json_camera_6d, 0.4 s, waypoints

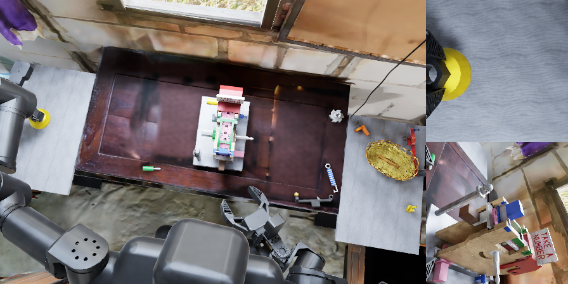R 63 151 1213, -53 -76 39, 83 -35 43, 94. L -597 -87 1317, 0 20 98, 96 28 -6, 32. Camera 1376, 0 -19 -98
{"right": {"position": [0.063, 0.151, 1.213], "rotation": [0.189, -0.553, -0.812, 0.830, -0.352, 0.433], "gripper": 0.094}, "left": {"position": [-0.597, -0.087, 1.317], "rotation": [0.290, -0.938, 0.189, 0.957, 0.285, -0.056], "gripper": 0.032}}

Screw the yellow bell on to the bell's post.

{"right": {"position": [0.043, 0.171, 1.215], "rotation": [0.275, -0.615, -0.740, 0.747, -0.348, 0.566], "gripper": 0.094}, "left": {"position": [-0.462, -0.063, 1.270], "rotation": [0.382, -0.907, 0.178, 0.924, 0.375, -0.076], "gripper": 0.026}}
